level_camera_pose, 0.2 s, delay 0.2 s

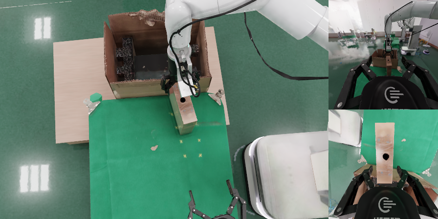R 61 1098 345, 6 97 -23, -97 0 -25, 86. L 116 832 7, -27 11 96, 96 5 26, 99. Camera 1327, 0 97 24, 100 0 0
R515774336506597477403500475086 L529708252473511596596505526099

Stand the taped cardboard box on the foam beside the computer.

R515775336506597477403500475033
